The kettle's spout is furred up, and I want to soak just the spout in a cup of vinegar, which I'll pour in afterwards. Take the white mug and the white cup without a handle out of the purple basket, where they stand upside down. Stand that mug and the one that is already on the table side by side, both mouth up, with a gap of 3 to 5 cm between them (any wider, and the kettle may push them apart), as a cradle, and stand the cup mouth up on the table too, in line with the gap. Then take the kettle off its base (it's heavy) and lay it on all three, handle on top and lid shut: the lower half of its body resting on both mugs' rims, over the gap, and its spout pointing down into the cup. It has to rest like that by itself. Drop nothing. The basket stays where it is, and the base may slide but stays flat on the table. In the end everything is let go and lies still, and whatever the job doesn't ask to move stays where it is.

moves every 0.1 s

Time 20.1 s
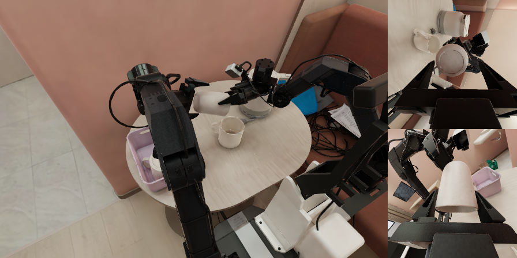C550 R516614368412499453466569563075 L505606367573542554529410531100

R510509498488502487490 L476493485501499507500
R505511493484503481490 L477506486500498516500
R502512490482503478490 L479517488500498523500
R501512486481503476490 L480524487500499527500
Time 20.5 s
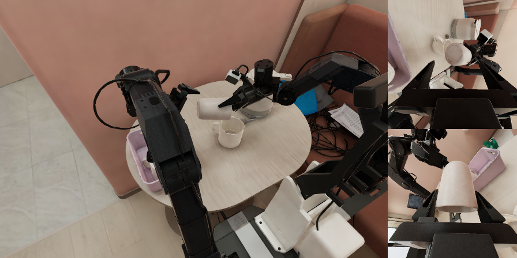C550 R518619367411513456490588546075 L496610362560558555550419531100

R501512485482504476490 L480526484500499529500
R503511485483505477490 L479529483499500530500
R504512485483505477490 L478531481497501529500
R505513484483506476490 L477534479495502529500
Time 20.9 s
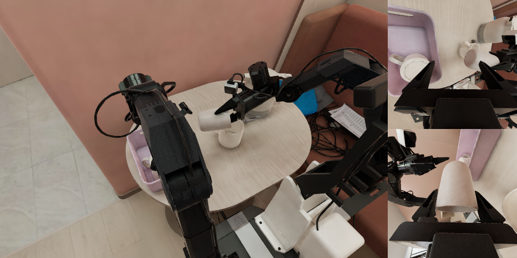C550 R519625361415531458524595521075 L485622356529579554580449532100

R506514484484507475490 L476535477494502529500
R508514483485507475490 L476536473493503528500
R510513483486507475490 L477536470491503527500
R511513482487507474490 L482531473492502521500
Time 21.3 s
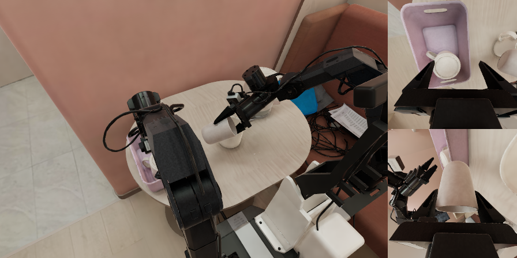C550 R522631356425551458558582496075 L475636346497589545594487532100

R512513482488508474490 L487524478493502516500
R513513482489509474490 L493513487496501509500
R515515482490510473490 L498505494499501504500
R517514482492510472490
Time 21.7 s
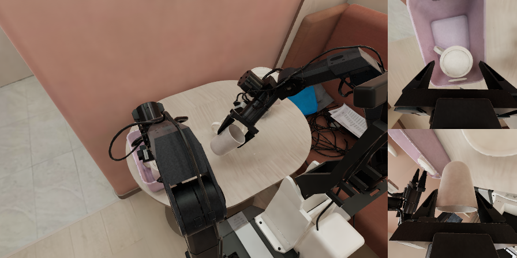C550 R527636350439567459578558478075 L472641342488590541595499530100

R518513482493510472490
R518511482494511472490
R520511482496512472490
R520512483498511474490
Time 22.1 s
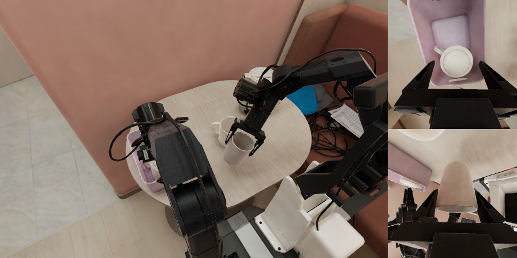C550 R535640343464585462588519457075 L472640341487590542595500530100

R520513485499510476490
R515518490500506483490
R510523493500503489490
R506521497500502493490
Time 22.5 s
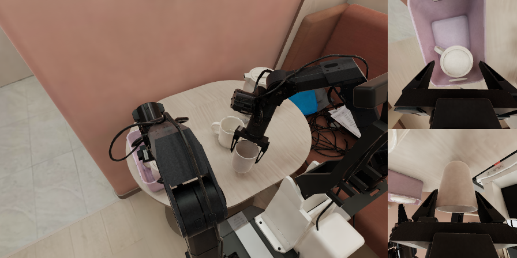C550 R540645340477590464587502450075 L472640341487590542595500530100

R504517498499501496490
R502509499
R503505499
R503503499
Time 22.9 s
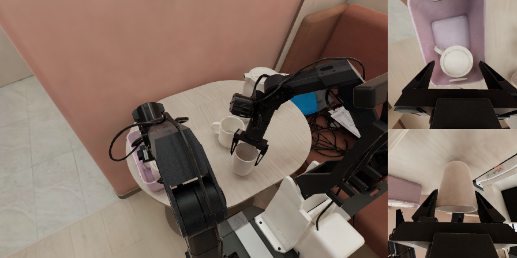C550 R540648340478591464587501450075 L472640341487590542595500530100

R503503499
R503503499
R503502499
R502502499
R502501499
hold
R501503500 L501505500
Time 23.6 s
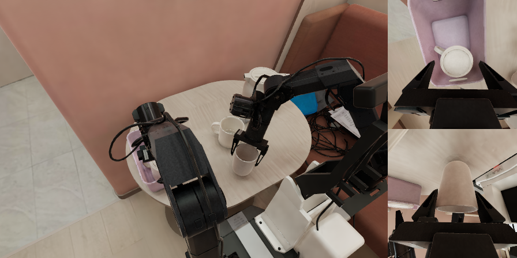C550 R540649340479591464586500449075 L472641342487590542595500530100

R501505500 L501509500
R501509501501500499490 L501520500
R500511501 L500528500499501499500
R500512502 L501531498
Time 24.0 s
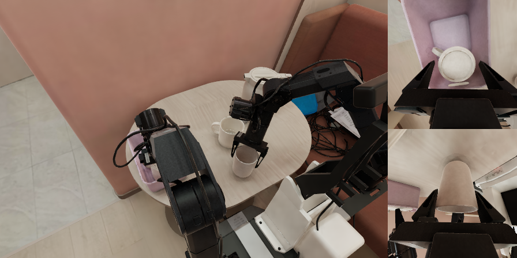C550 R541651340479591463586499449075 L472645342486589544596501529100

R501512502 L501531497498501499500
R500509501 L501522498
R500507501 L501516499
R499504501501499501520 L500509500500500499460
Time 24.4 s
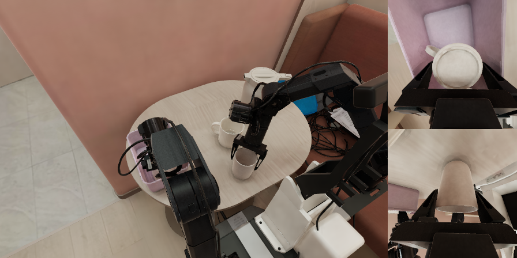C550 R541654339480591463586499450075 L472653342487589543596501528100

R500503501501499501520 L500505500500500499460
R500503501501500500517 L501503499499500499460
R501502501 L501503499499500499460
R501497503 L500501500499500499460
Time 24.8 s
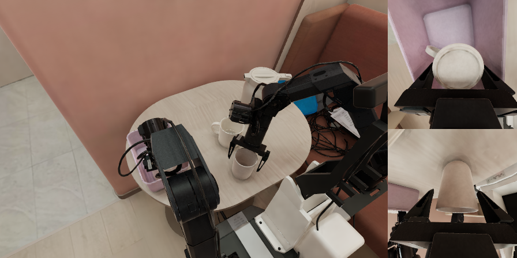C550 R540655340479591464587500450093 L472654342487589543596501528089

R502493504 L500500501
R504482508 L499492502
R506474512 L498484503
R507465515503501504500 L497469506
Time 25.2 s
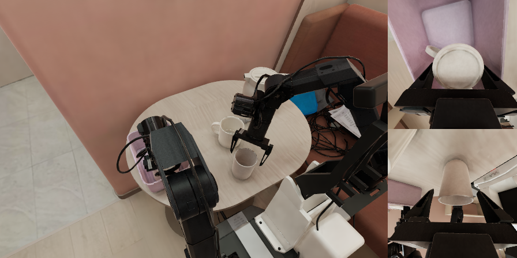C550 R542648342479591464587500450093 L473653341489592538596500528089

R507460516506502507500 L495457508503500502490
R506459514511506514500 L494445510505500503490
R504461513515508519500 L495442509505500503490
R503467511516510522500 L500446512507499498490
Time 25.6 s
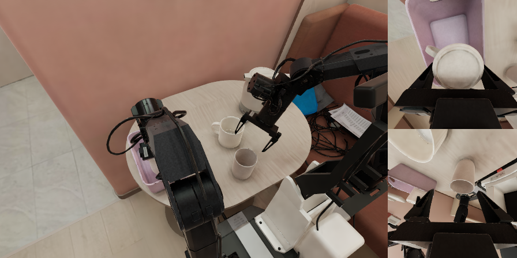C550 R543634349459589483579525444093 L473637342490592538596499528089

R500471509515511524500 L505451516509498495490
R496477509513512525508 L514461525512496487490
R492481510511513525508 L522469532513495480490
R488484511509513525505 L527477534513496475490
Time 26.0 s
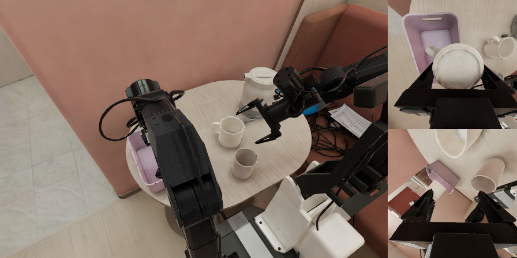C550 R539624354429570508552560440100 L480625350508587549590473533089

R486487512508513525500 L529480534512497474490
R485490512505514525500 L529482531509498473490
R485492511503514525500 L529481531509499473490
R486494510502514525500 L528484528506499472490
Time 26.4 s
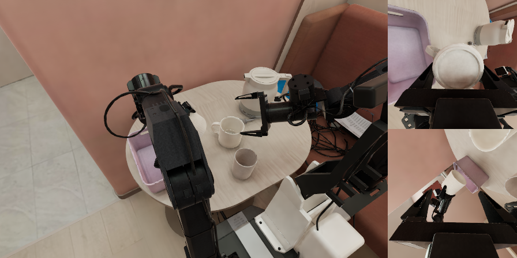C550 R533616360412537529512578438101 L492621361539572557570436533089

R487499510501514524500 L528486525505500472490
R490505507499511518500 L528489522503502472490
R492509504499508513500 L527491519502503472490
R496508502499504506500 L522495514500504476490
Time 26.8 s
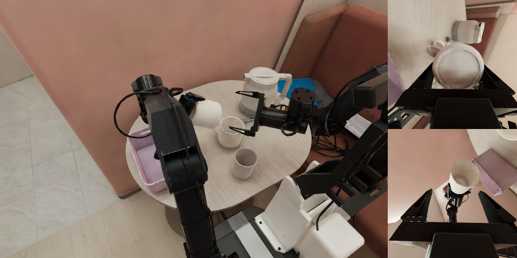C550 R529615363410514542483577439101 L503619369565551556539414533089

R498507500499501502500 L517496510500504481490
R500505500 L510495505500502489490
R500502500 L505494503502501496490
R500502500 L502492501503501499490
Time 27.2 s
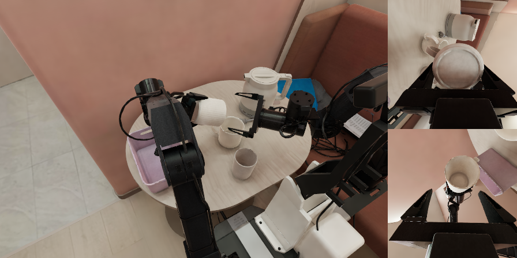C550 R529616363411514543482577438101 L506620370572543554528410535089

R500502500 L502492501503501500490
L501492500
L501492501
L501492501
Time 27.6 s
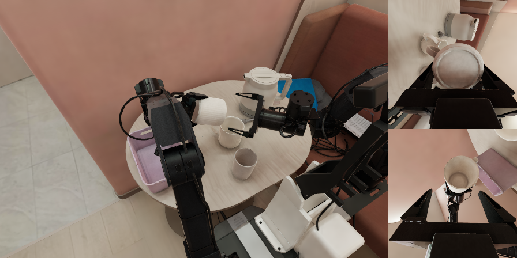C550 R529616363411514542482576438101 L507620371573543554528410534089

L501494500
L501496500
L500498500
hold
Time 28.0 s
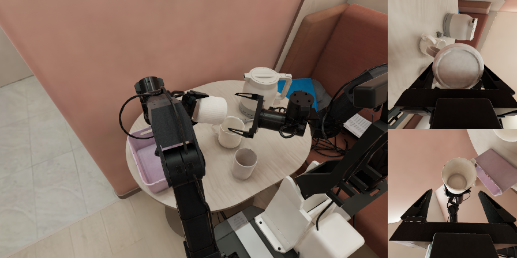C550 R529616363411514543482577438101 L507618371573542554528410532089

hold
R499502501
R498503501
R494507503499499500500
R490508505499498501500
R482508508
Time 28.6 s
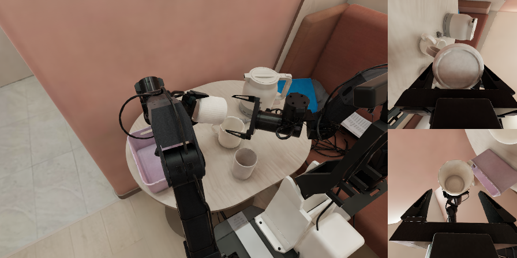C550 R527619364410514541483576437101 L507618371573542554528410532089

R477507511499499500500
R472506512
R471505513
R474504512
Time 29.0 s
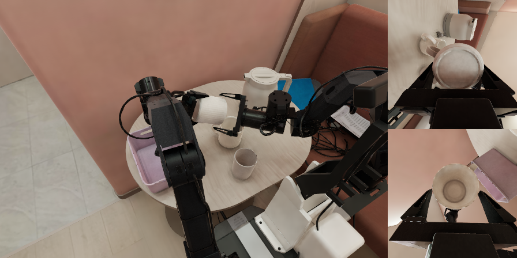C550 R517620368410514541483575436101 L507618371573542554528410532089

R478504510
R485502507
R490501505
R495500502501499500460
